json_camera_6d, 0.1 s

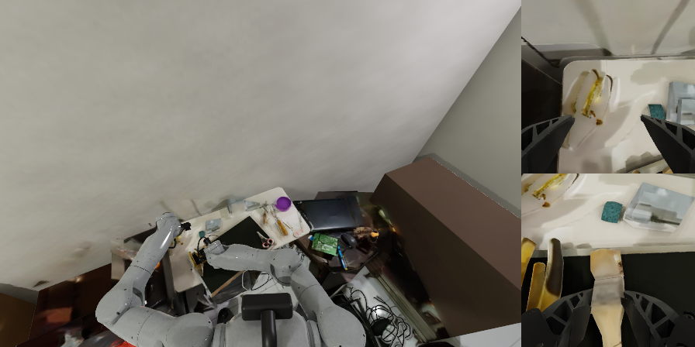R -266 426 1165, -30 27 91, 81 -43 40, 35. L -438 311 1155, -16 33 93, 93 -27 26, 73. Camera 1169, 0 -69 -72
{"right": {"position": [-0.266, 0.426, 1.165], "rotation": [-0.500, -0.861, 0.091, 0.811, -0.429, 0.398], "gripper": 0.035}, "left": {"position": [-0.438, 0.311, 1.155], "rotation": [-0.341, -0.903, 0.263, 0.926, -0.275, 0.257], "gripper": 0.073}}

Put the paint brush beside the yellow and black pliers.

{"right": {"position": [-0.267, 0.427, 1.164], "rotation": [-0.498, -0.862, 0.094, 0.811, -0.424, 0.403], "gripper": 0.048}, "left": {"position": [-0.438, 0.311, 1.155], "rotation": [-0.341, -0.903, 0.263, 0.927, -0.275, 0.257], "gripper": 0.073}}
